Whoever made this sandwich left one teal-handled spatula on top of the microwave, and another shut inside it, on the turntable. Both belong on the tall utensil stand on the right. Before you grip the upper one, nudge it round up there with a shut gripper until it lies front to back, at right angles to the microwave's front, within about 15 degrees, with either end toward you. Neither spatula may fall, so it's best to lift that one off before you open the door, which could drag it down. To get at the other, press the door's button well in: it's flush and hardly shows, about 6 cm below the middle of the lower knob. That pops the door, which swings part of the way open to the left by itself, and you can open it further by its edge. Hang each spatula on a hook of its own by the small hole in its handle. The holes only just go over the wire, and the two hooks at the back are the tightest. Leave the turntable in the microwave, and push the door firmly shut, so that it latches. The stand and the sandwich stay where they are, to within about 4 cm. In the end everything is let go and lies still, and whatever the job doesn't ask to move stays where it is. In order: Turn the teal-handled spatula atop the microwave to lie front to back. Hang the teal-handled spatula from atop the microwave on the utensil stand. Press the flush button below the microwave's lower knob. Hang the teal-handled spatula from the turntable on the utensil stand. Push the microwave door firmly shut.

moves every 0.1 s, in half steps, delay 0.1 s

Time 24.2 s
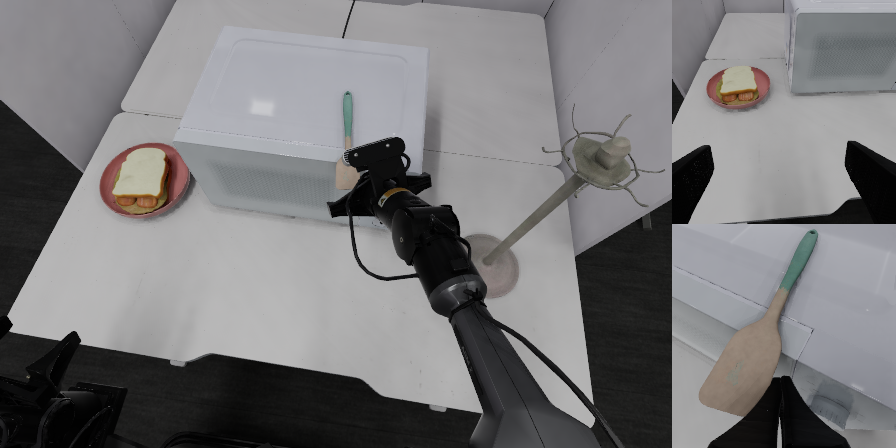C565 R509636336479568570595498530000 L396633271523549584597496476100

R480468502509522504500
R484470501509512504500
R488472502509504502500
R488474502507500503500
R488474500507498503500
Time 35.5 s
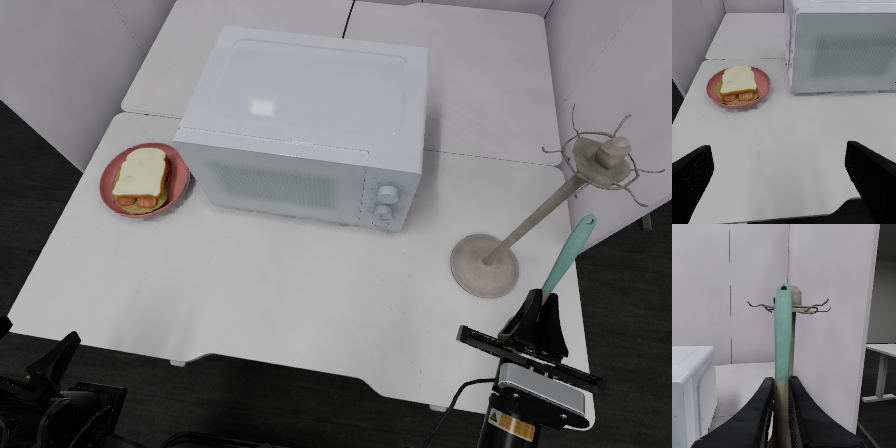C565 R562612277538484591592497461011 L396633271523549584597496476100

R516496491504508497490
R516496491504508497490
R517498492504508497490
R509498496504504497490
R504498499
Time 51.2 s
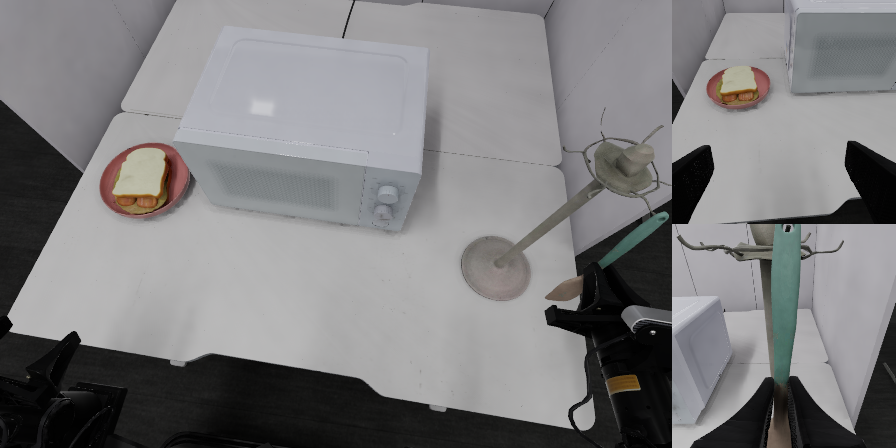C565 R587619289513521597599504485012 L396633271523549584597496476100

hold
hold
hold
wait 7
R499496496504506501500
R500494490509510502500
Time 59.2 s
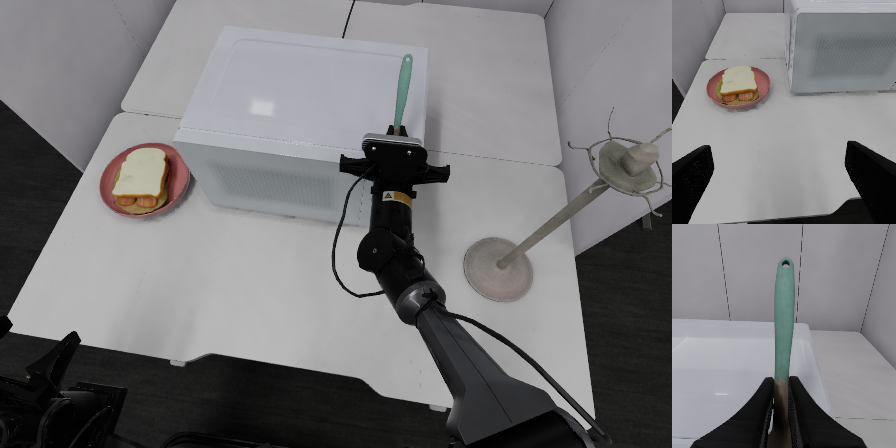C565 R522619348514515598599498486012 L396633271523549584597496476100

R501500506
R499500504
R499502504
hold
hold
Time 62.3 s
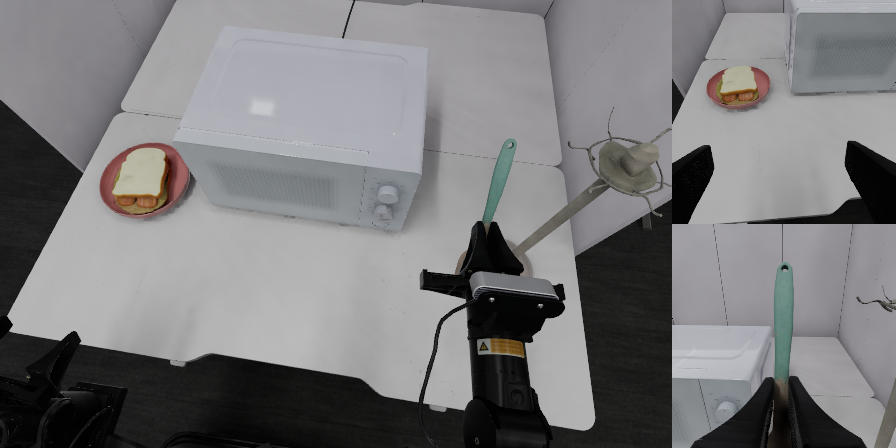C565 R547607298512507599599501488011 L396633271523549584597496476100

R538506447500516502490
R550506443502522508490
R552504445504524509490
R552506453511526512490
R553506461515524515490
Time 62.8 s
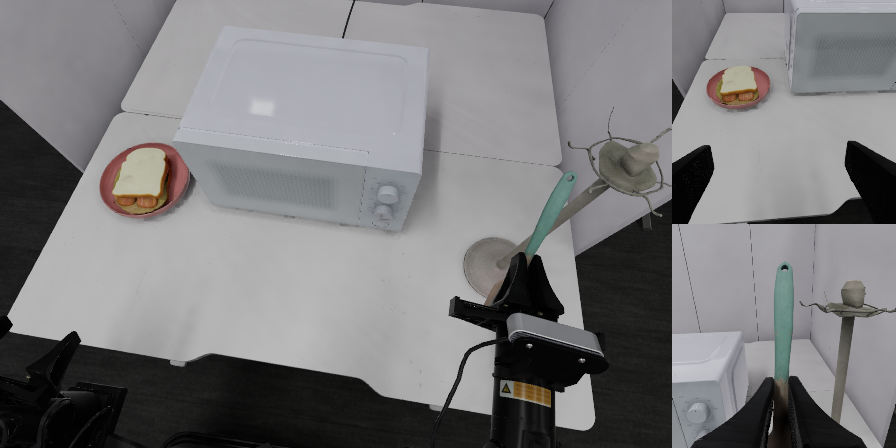C565 R556605286527503596596503473011 L396633271523549584597496476100

R538506474513518512490
R529502480516512509490
R523500483520508506490
R523500483519506504490
R519500484517502505490
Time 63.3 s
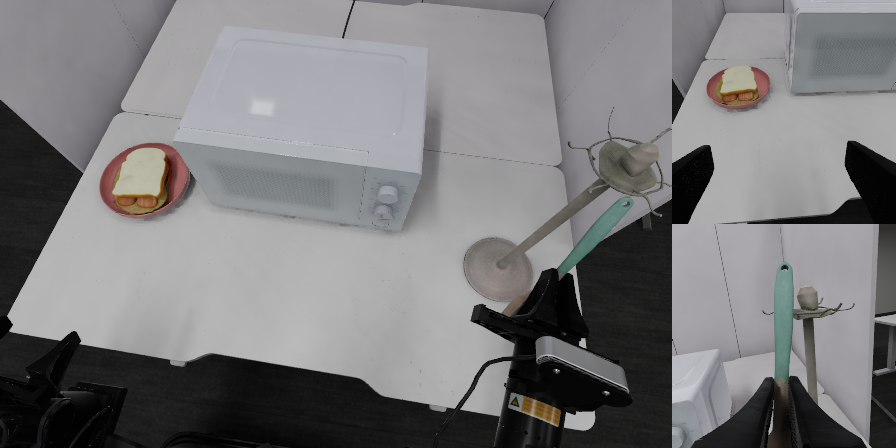C565 R564605281538494592592512463011 L396633271523549584597496476100

R516504489511498506490
R513508493506496509490
R511512496500494512490
R509514496495494513490
R511514496489494517490
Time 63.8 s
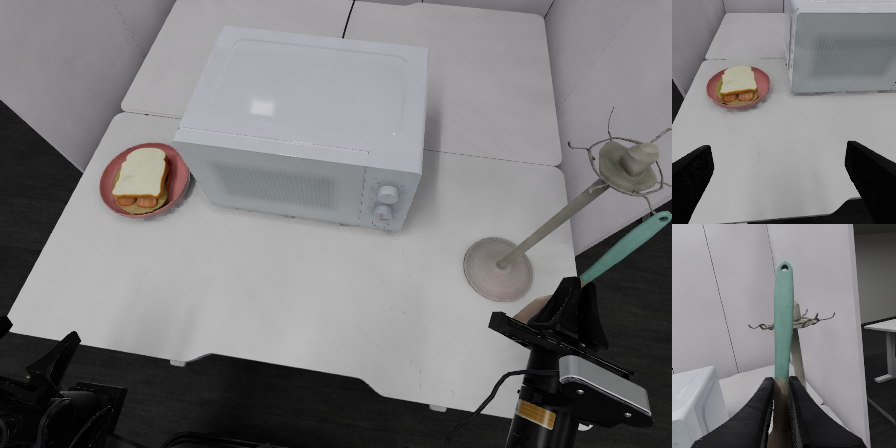C565 R569605279540489591591518462011 L396633271523549584597496476100

R511508496488494519490
R511506496482496522490
R511506494477496525490
R509506496482498520490
R505508497490500512490
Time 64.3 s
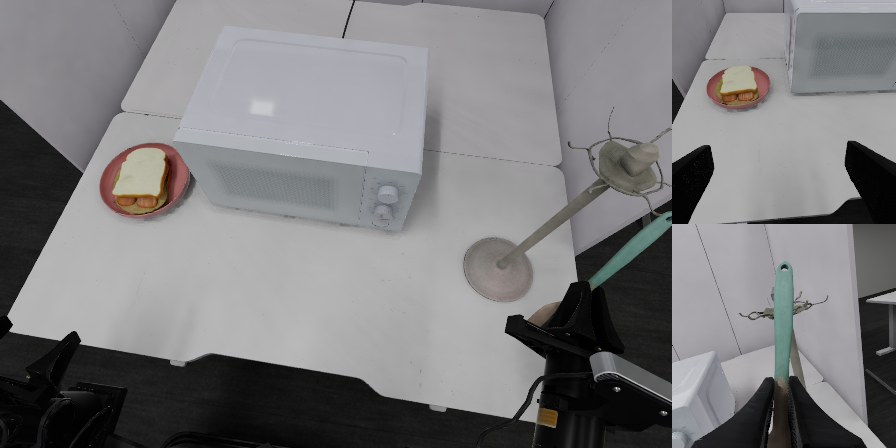C565 R571605278538504592589524462011 L396633271523549584597496476100

R504506499497500505490
R506500499
R506498499
R506498499
R506498499
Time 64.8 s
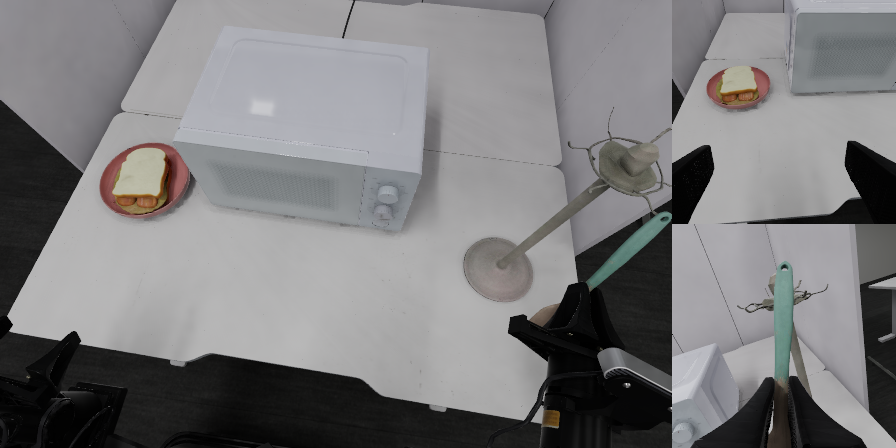C565 R571606278537509593589526462011 L396633271523549584597496476100

R506498499
hold
hold
hold
hold
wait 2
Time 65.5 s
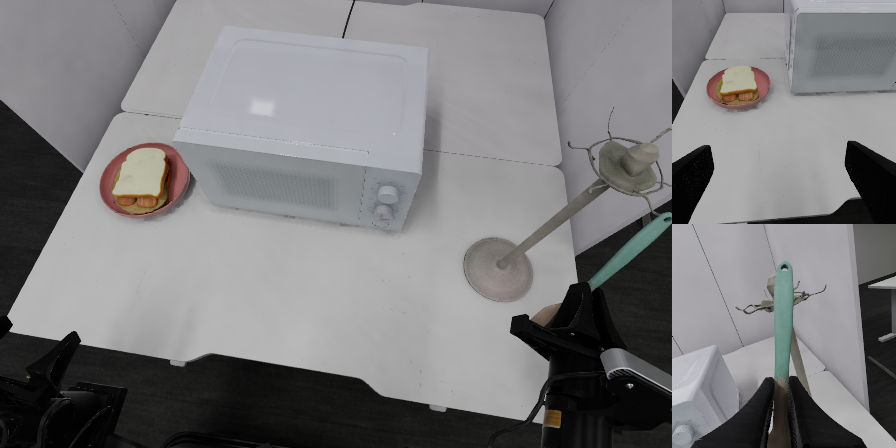C565 R572606278537508593588527462011 L396633271523549584597496476100

hold
R508506500497500505490
R516510499494498509490
R516510499494496509490
R511514502494494509490
R507514505493494507490
R507514505493494507490
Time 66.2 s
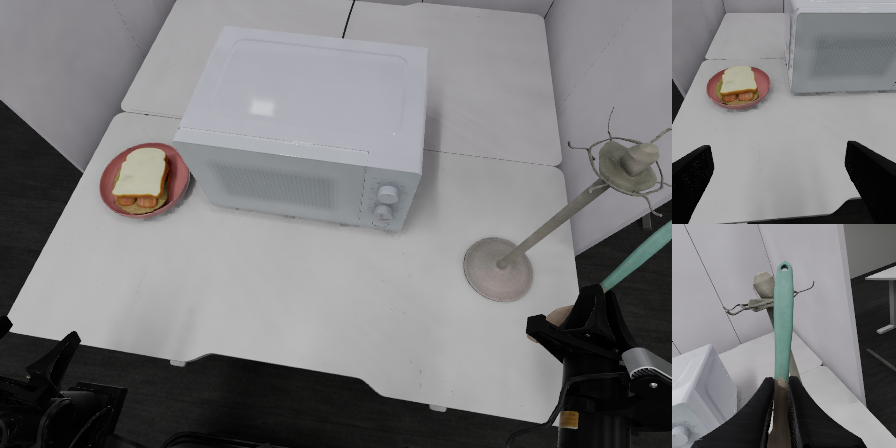C565 R576607277537512592587530461011 L396633271523549584597496476100

R505512503495496505490
R499512506497496505490
R498514511
R498512509
R497510505
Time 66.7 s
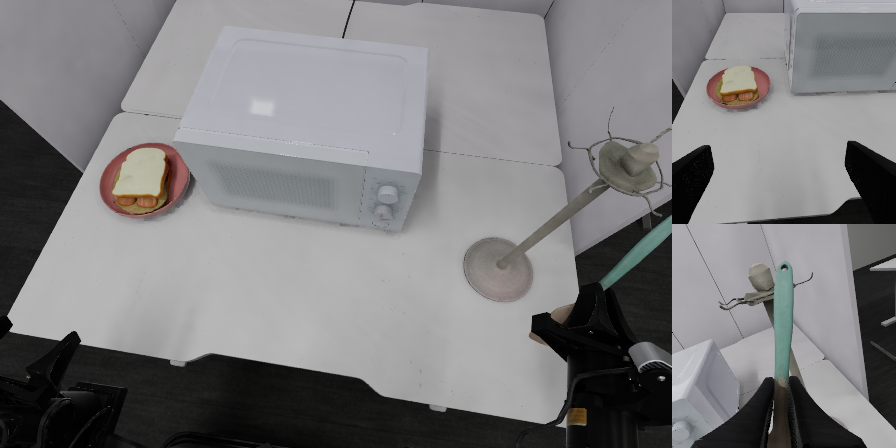C565 R577609279534515593587532463011 L396633271523549584597496476100

R498508502
R498508502
R498508500
R498508500
R498508500
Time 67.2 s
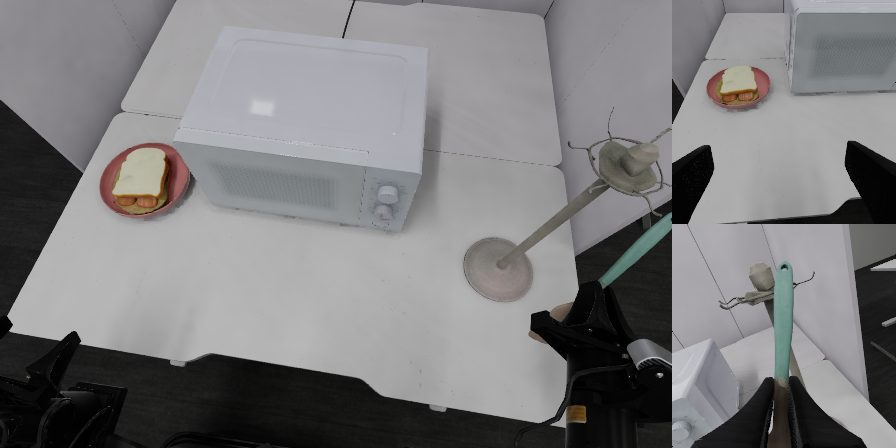C565 R577609279534515593587532463011 L396633271523549584597496476100

R498506500
hold
hold
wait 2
R500502502
hold
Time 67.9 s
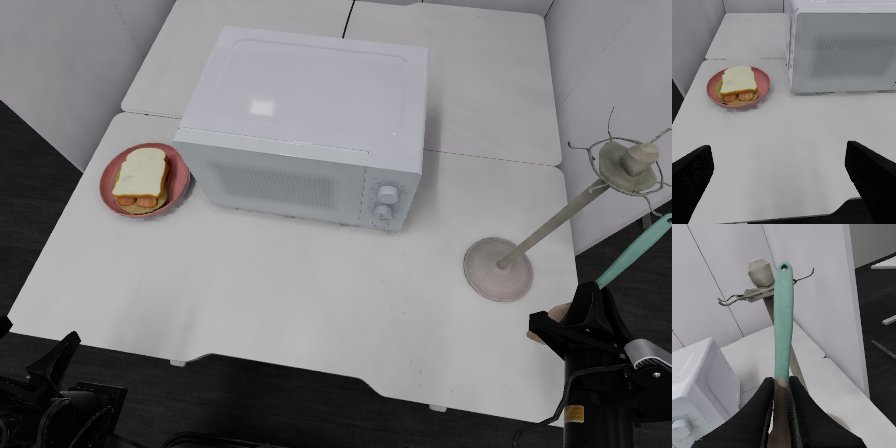C565 R577610279534516593587532463011 L396633271523549584597496476100

R503502504498498498490
R503504504
R503504504
R501502504500496498490
hold
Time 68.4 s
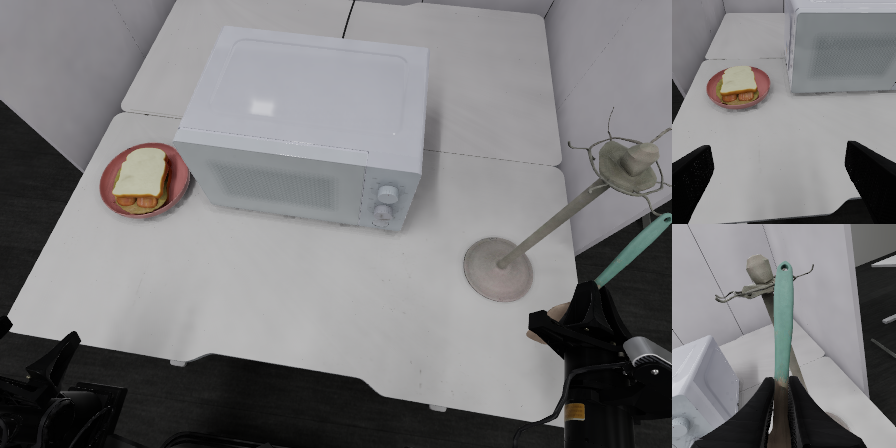C565 R577611280533517593587532463011 L396633271523549584597496476100

hold
hold
hold
hold
hold
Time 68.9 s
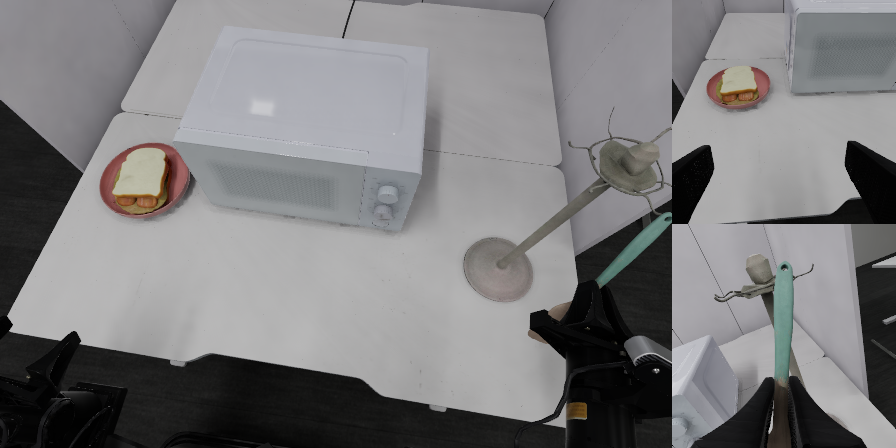C565 R577611280533517593587531463011 L396633271523549584597496476100

hold
hold
R498498500
R500496500499500496490
R500496500
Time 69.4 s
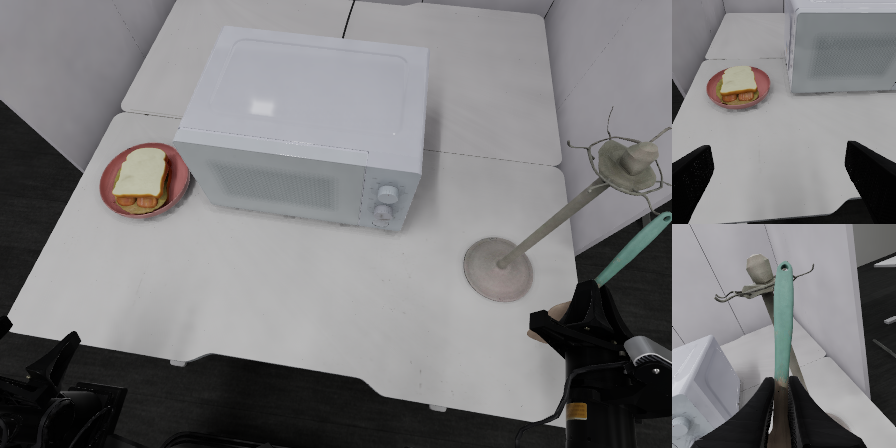C565 R577611280533516593588532464011 L396633271523549584597496476100

R500496500
R500496500
R502496500
R502496498
R502496498
R500496500
R500496500
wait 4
R500502500500500498490
R500504502
hold
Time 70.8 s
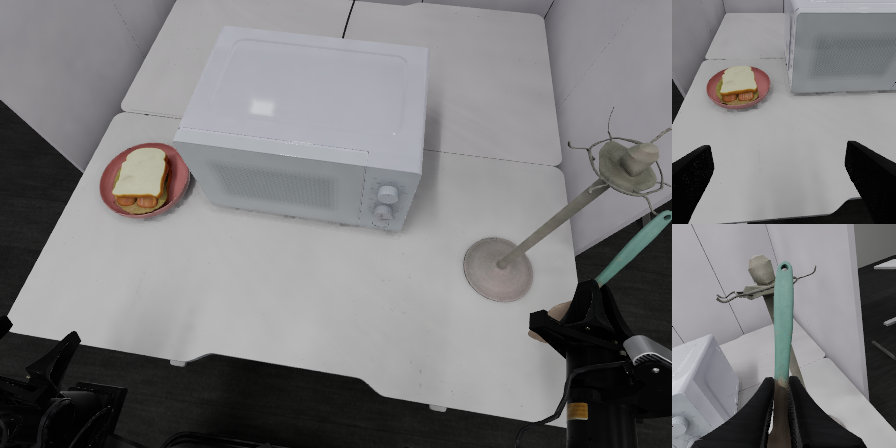C565 R577611280533516593588530464011 L396633271523549584597496476100

hold
hold
hold
hold
hold
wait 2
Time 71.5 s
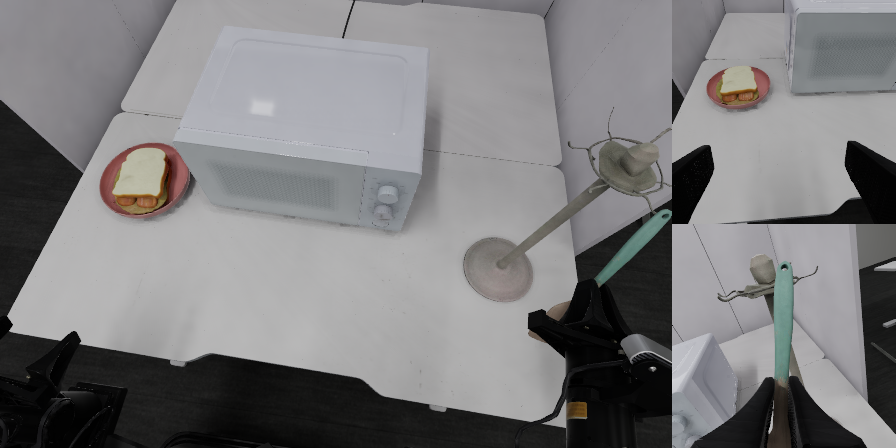C565 R577611280533516593589529464011 L396633271523549584597496476100

R500500498501500504490
R497500496501502506490
R499500496
hold
hold
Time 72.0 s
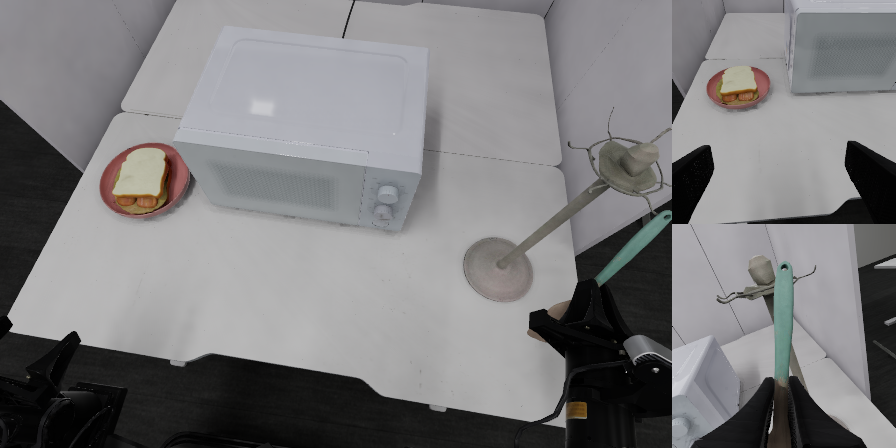C565 R577611280533516593588532464011 L396633271523549584597496476100

R502502498
R502502498
R502504498
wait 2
R500504498498500498490
R500506498
R500504500
hold
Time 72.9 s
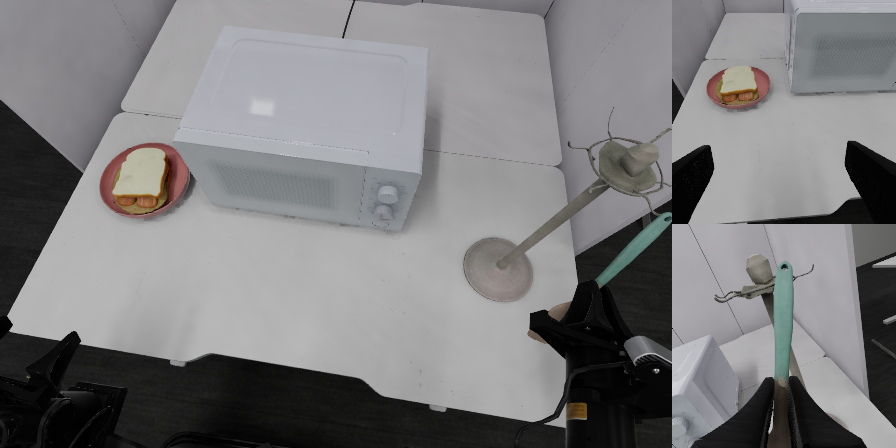C565 R577611280533517593588531463011 L396633271523549584597496476100

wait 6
R500502500499500496490
R500502500497498495490
R498502500497498495490
R498500500499498494490
R498500500499498494490
hold
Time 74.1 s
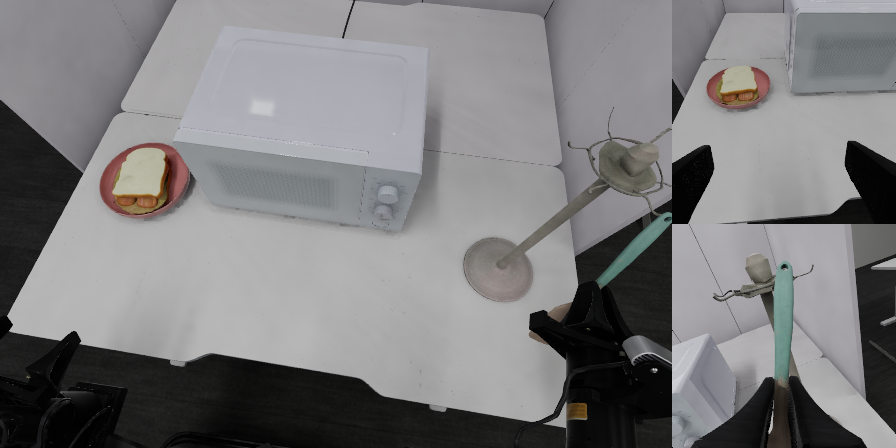C565 R578611280534517593588529463011 L396633271523549584597496476100

R496500501
R496500501
R496500501
hold
hold
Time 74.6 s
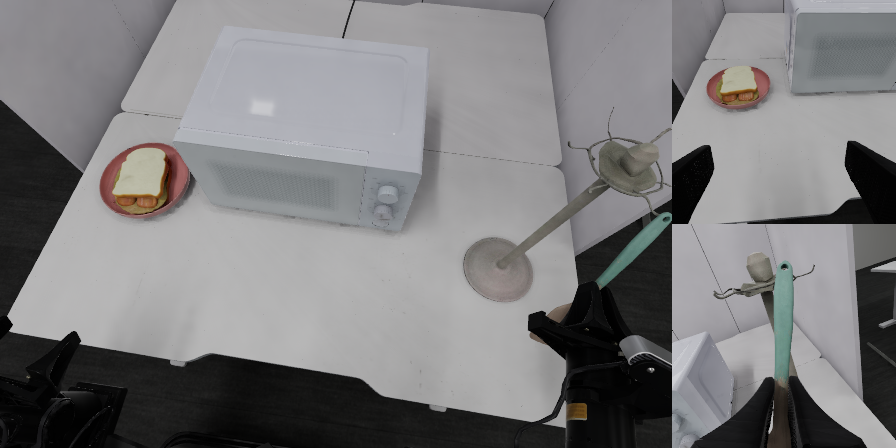C565 R578611279534517593589527463011 L396633271523549584597496476100

hold
hold
hold
hold
hold
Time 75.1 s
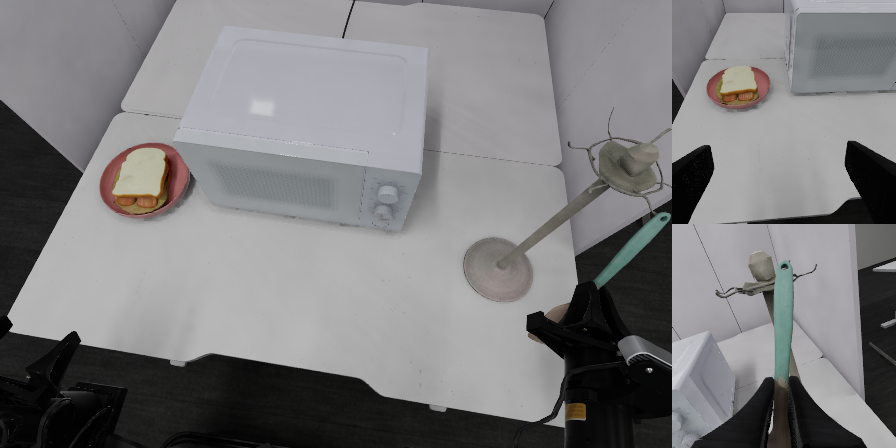C565 R577611280533517593589527463011 L396633271523549584597496476100

R500500502
hold
R502502502
R503502504
R503502504
R501502504
R501502504
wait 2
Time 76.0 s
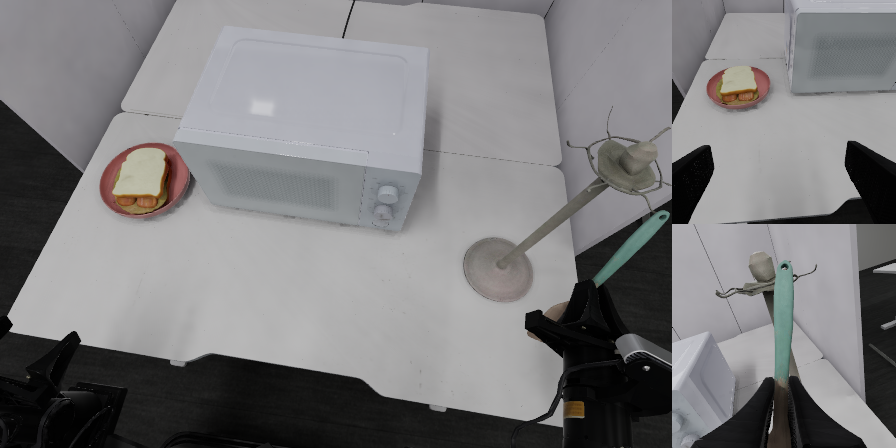C565 R577611280533516593589527464011 L396633271523549584597496476100

hold
hold
hold
hold
hold
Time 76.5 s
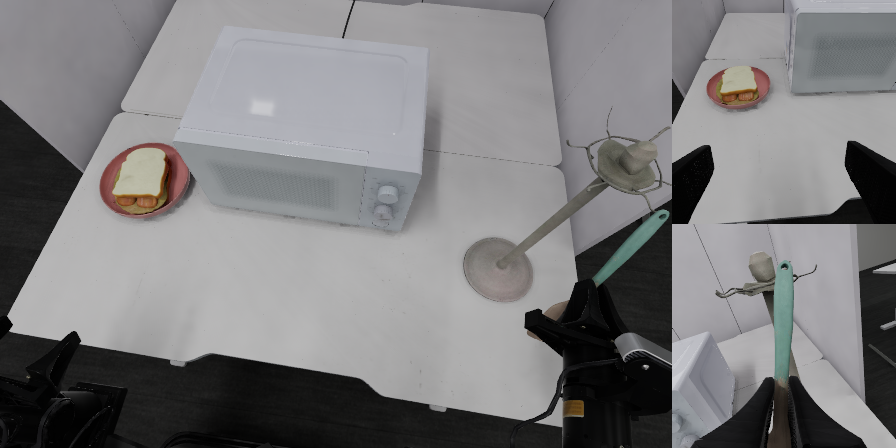C565 R577611280533516593589527463011 L396633271523549584597496476100

R502500500
R502498498
R502496498
R501494496
R500494498
R502492498
R502492498
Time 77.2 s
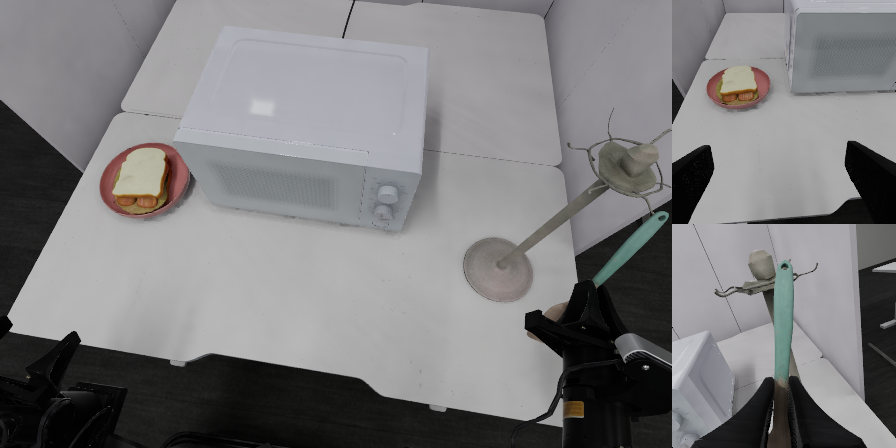C565 R577612280533517593589527463011 L396633271523549584597496476100

R502492498
R502492500
R502492500
R502492500
R502492500
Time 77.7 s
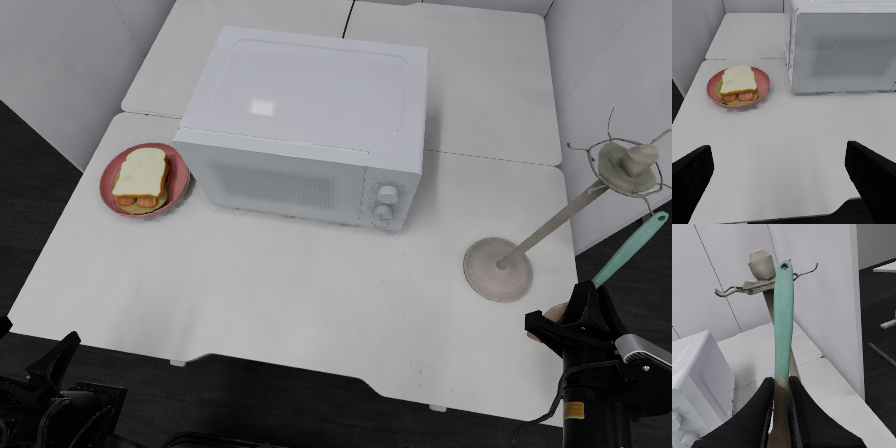C565 R577612280533517593589527463011 L396633271523549584597496476100

R502494500
R500494500
hold
hold
hold
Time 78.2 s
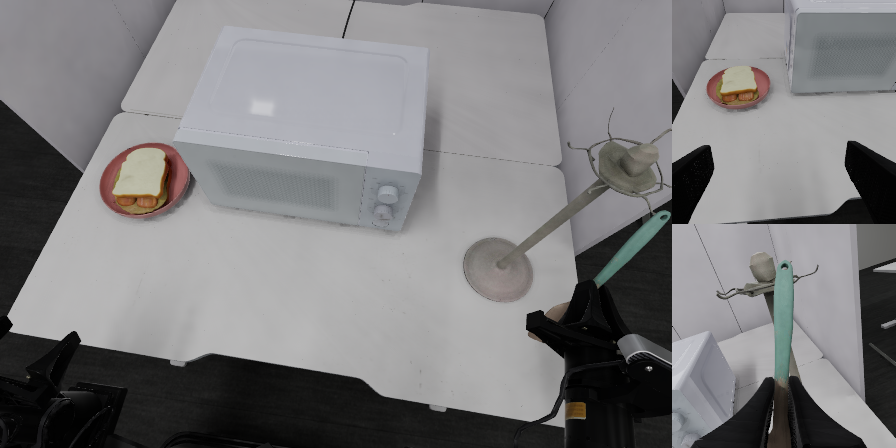C565 R577611280533517593589527464011 L396633271523549584597496476100

hold
R502502500
R502504500498500502490
R502504500
hold
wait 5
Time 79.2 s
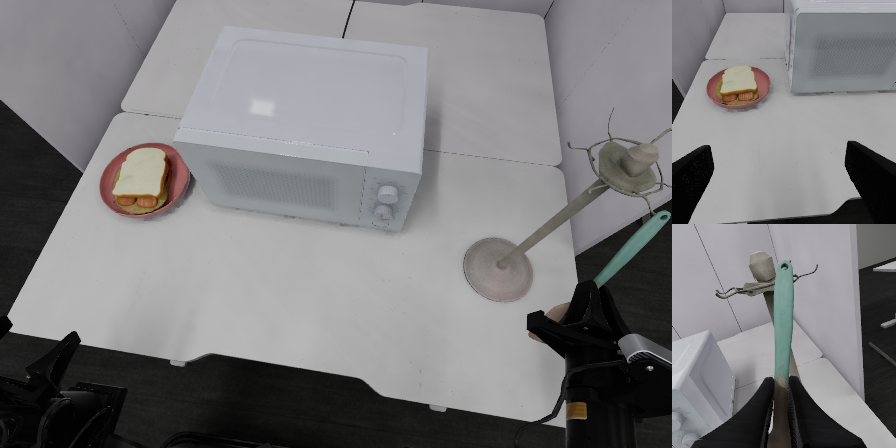C565 R577611280533517593589527463011 L396633271523549584597496476100

hold
hold
R500500502
hold
R501502504
R501502504500498502490
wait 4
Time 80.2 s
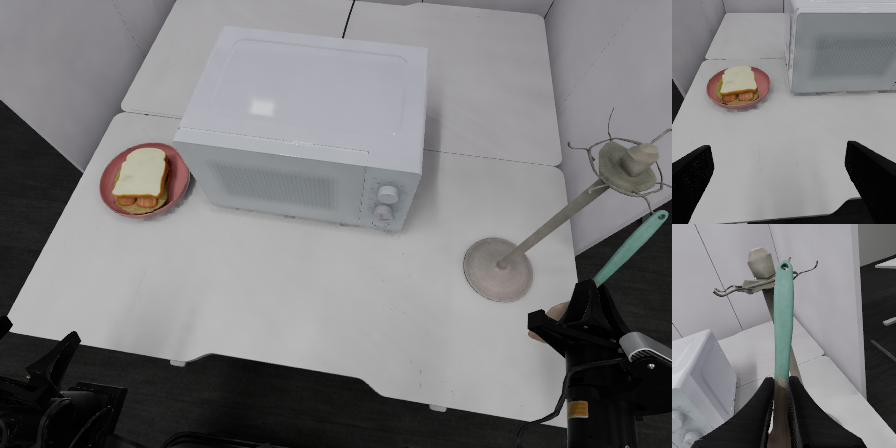C565 R577612280532518593589528464011 L396633271523549584597496476100

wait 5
R500502502
R501502504
R501504504
R501506504
R500506502
R500506502
R500506500
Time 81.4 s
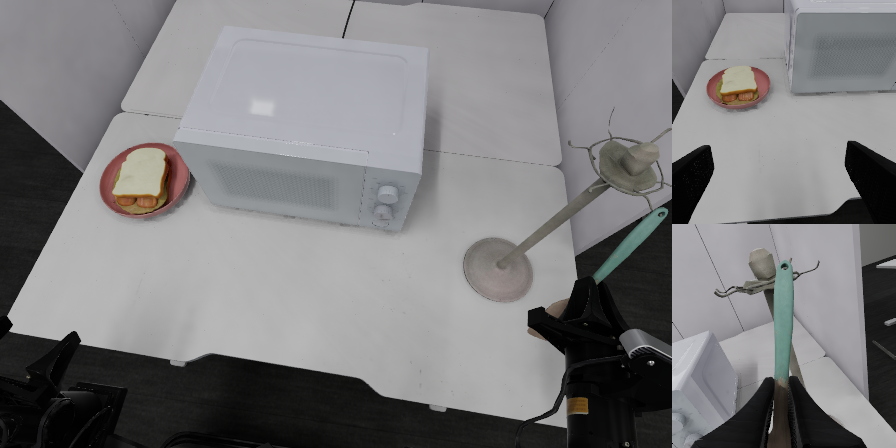C565 R578612281532517593589529465011 L396633271523549584597496476100

R500506500
R500506500
R500506500
R500506500
R500504500
